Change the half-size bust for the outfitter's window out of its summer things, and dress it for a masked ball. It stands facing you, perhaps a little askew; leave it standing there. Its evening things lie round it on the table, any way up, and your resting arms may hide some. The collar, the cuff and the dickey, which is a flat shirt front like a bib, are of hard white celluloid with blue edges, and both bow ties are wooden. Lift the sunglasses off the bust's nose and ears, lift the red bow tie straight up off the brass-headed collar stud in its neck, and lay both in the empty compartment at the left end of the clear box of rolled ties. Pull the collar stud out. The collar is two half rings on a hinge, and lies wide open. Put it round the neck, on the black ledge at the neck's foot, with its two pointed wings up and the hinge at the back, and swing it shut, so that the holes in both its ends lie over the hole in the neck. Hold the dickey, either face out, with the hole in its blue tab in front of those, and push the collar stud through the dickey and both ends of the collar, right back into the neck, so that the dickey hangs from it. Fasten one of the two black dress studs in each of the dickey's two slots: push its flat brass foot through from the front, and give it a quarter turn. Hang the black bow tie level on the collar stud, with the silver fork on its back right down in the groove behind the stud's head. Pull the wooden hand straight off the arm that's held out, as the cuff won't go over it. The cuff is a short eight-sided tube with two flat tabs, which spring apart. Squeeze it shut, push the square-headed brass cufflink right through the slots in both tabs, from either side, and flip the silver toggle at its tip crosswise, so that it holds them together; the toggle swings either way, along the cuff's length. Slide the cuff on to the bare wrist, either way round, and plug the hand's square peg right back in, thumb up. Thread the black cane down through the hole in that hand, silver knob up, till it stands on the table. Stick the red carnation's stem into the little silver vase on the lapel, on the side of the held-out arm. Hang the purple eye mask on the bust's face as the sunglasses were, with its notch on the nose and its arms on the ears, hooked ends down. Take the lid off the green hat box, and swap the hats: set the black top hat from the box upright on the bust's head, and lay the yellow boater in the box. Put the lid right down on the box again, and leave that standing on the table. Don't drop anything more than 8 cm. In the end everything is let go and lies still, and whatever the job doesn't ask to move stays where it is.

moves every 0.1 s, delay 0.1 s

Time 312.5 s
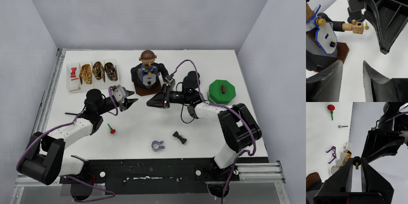C560 R500697362403516518480404481015 L488692368588503548547516413033

R500495493502497503490 L510513472501522498500
R500496494502497502490 L508515475499520499500
R499496496502498502490 L507514476498519499500
R499496498 L505513479497515500500
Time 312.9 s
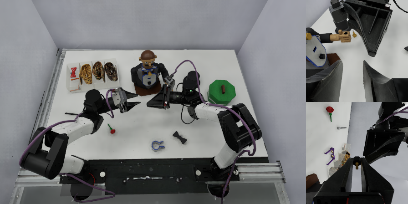C560 R500697361403515517482404480015 L491691364594498534534521408033

R499498499 L504515481496513500500
L504515481495512500500
L504516482495512501500
L503518484494510501500
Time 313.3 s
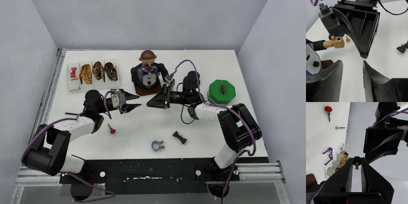C560 R500696361402513516484404478015 L492690361597496524524523406033

L501517487493508502500
L500516489493506502500
L500517490493505502500
L500516491493504502500
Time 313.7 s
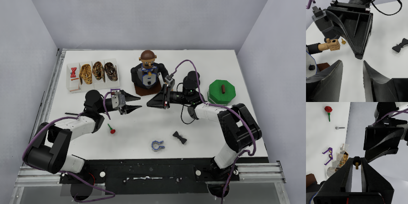C560 R500696361402513516484404478015 L493691359598495518519524405033

L499516492493503502500
L499516493493503502500
L499514494494502502500
L499509497496501501500
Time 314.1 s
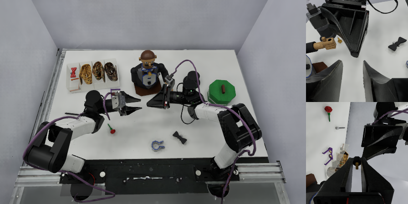C560 R500696361402513516484404478015 L493693358599497516516521403033

L499505498
L500502500
hold
hold
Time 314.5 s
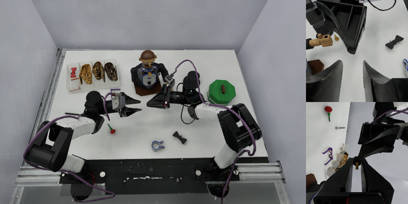C560 R500696361402513516484404478015 L493695357599498515515518403033

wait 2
L504500501
L508500502
L512500503
L514498505
L515495506503499500500
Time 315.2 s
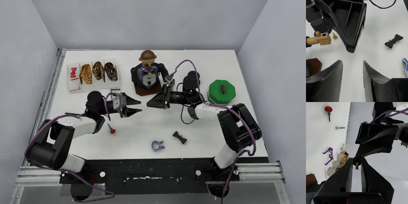C560 R500696361402513516484404478015 L494696357599499515515516403033

L515491508504498499500
L511489509505498499500
L511489509505498499500
L511489508505498499500
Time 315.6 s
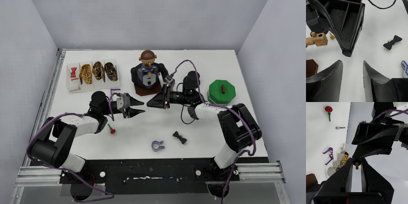C560 R500696361402513516483404479015 L497698357599500515515514402033

L511488508505498499500
L512489507505499499500
L512489508505499499500
L511490508505499499500
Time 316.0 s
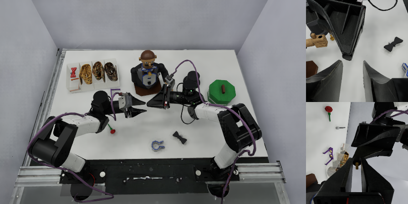C560 R500696361402513516483404479015 L499698357599500515515514402033

L508489507505499499500
L506489506506498499500
L505489506506498498500
L505488506506499498500
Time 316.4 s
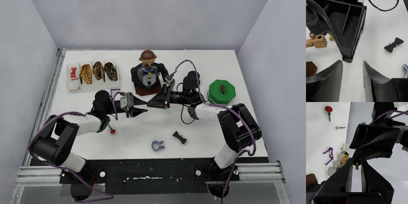C560 R500696361402513516483404479015 L500698358599500515515514402033

L505488505506499498500
L504488505506499498500
L503490504505499499500
L501493502504500499500
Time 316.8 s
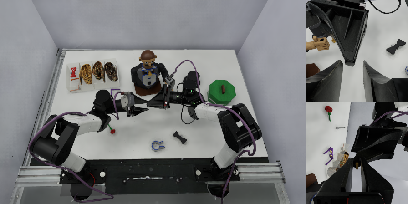C560 R500696361402513516483404479015 L501696359599499516516516403033

L500496501
L500497500
hold
hold
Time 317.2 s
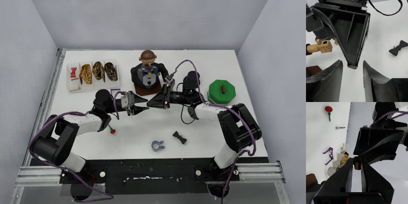C560 R500696361402513516483404479015 L501695359599498516516519403033

hold
L500500499500500500467
L500500499499500500467
L500500499500500500479
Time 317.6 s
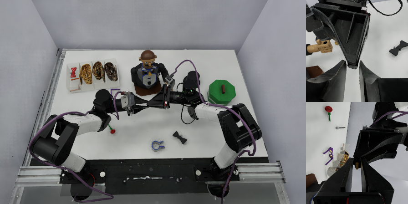C560 R500696361402513516483404479015 L501695359599498516516519403019

L500500499500500500484
L500500499500500500484
L500500499500500500484
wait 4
R500500500500500500526
R501500500500500500526
R504500500500500500524
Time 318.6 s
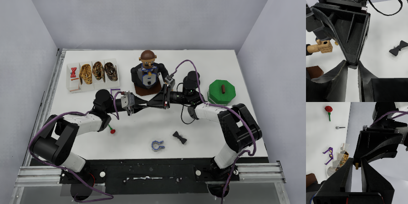C560 R500697361402514517483404479027 L501694359599497516516520403017

R505495498 L500506500
R509495498 L500507500497500501490
R511495495 L500507500497500501490
R515494495 L499507501497500501490
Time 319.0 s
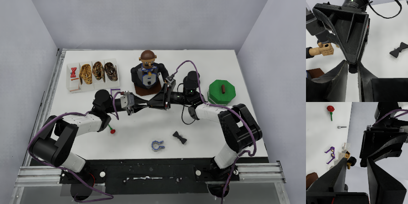C560 R501697361403514518482404479040 L502693359599496516516521404017

R518494495 L498506501497500501490
R517494496 L498506502497500501490
R518493497 L496506503497499501490
R519493498502498501500 L495506504497498501490
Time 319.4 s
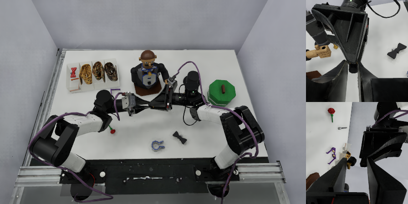C560 R503697360403515518482404480040 L503693358599496513514521403016

R520492498502498501500 L494506505497498501490
R522492499502498501500 L493506506497497502490
R523493499502498502500 L492507506497497502490
R515498496501497501500 L494505505498497501500
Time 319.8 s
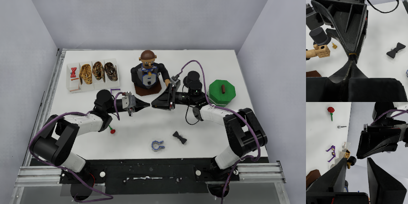C560 R507695361403514519482404480040 L503694358599497514514519403000

R505504492500495500500 L499501500
R502505493500496499500
R501504494500496499500 L501499498
R501504495500497499500 L501499498
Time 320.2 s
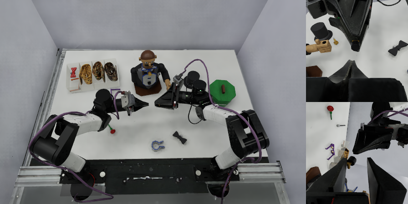C560 R510694360403513519483404479040 L502695359599499516516518403000

R501504495501497500500 L501498498
R501503497 L501497498
R501502498 L501497499
L501496499
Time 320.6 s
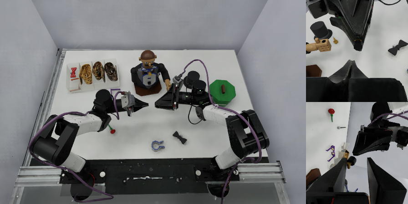C560 R510694359402513516483404479040 L501696359599499516516517403000

L501497499
L501497500
R500501502 L500497500
R500501502 L500497500
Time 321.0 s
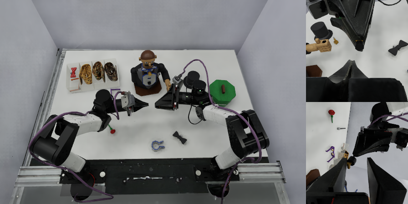C560 R510695359402513515484404478040 L501696359599499516516518403000

R500501502
R500501502
R500502502
R501502501
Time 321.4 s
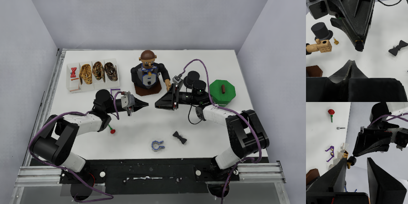C560 R510694359402513516484404478040 L501695359599498516516518403000

hold
hold
hold
hold
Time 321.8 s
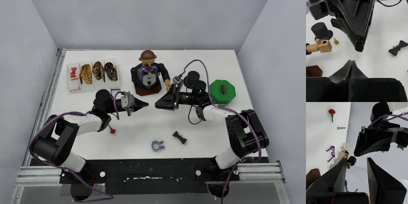C560 R510695359402513516484404478040 L501695359599498516516518403000

R499500500499500499495 L500499500500500500534
R500500500499500499495 L500500500500500500534
R500500500499500499490 L500500500500500500528
R500499500500500500490
R499499501500500500490
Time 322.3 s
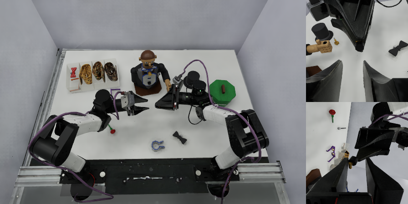C560 R510695359402513516483404479031 L501695359599498516516518403033

R499498501500500500490
R499498501500500500490
R499498501500500500490
R499498501501500500491
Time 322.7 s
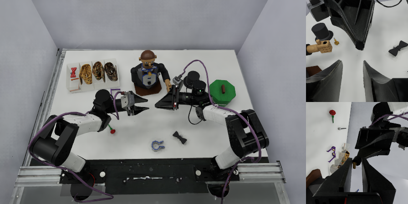C560 R510695359402514516483404479019 L501695359599498516516518403033

R499498501501500500495
R499497501501500500495
R499497501501500500495
R499497501501500500505
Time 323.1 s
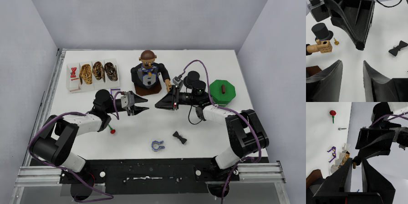C560 R510696359402514516483404480018 L501695359599498516516518403033

R499497501
R500498501
hold
hold
